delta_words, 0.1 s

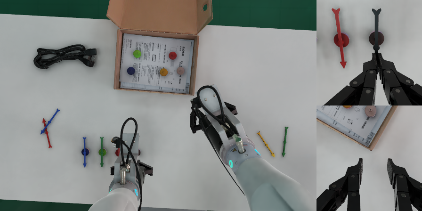R 117 728 -46, -16 93 34, 91 0 41, 36. L -74 784 -231, -1 100 -3, 100 1 -1, 3. Camera 835, 0 100 -7, 100 0 0

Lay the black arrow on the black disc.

R right 0 tipaway 0 L right 2 down 10 tipaway 0 close 3
